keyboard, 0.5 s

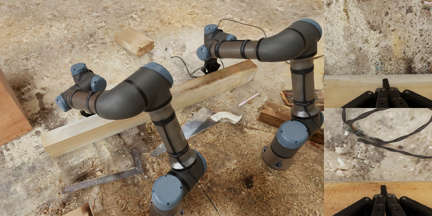R 293 1090 1152, 11 97 -21, 90 0 44, 0. L -353 1092 834, 11 97 -22, 90 0 44, 0. Camera 1147, 0 77 64, 100 0 0

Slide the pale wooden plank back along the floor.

R> a1 f3 w3 L> a1 f3 w3
